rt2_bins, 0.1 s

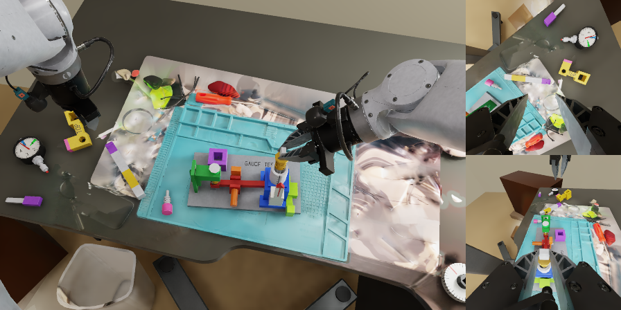R 428 -2 183, -11 73 -68, 99 11 -4, 15. L 455 393 169, -1 0 -100, 62 78 -1, 46. Camera 83 40 790, 47 7 -88, 16 -99 0

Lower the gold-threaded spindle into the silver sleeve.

0 128 128 128 128 128 128 255 128 128 128 128 128 128 112
